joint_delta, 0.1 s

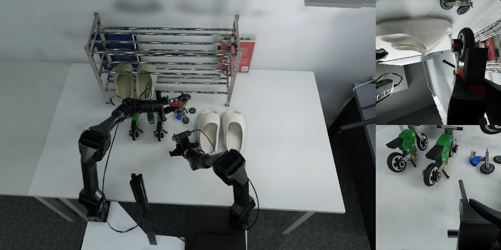R joints 47 104 -38 27 -28 -10, 317 -24 52, 69 40 -60, 47 -88 -5, 8. L joints -17 114 -82 -85 46 -58, 442 -3 181, 34 -86 -38, 94 26 23, 23. Camera -349 -123 1351, 51 4 -86, 6 -100 -1

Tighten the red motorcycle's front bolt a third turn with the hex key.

R522564496505409491492 L498497506495495660477
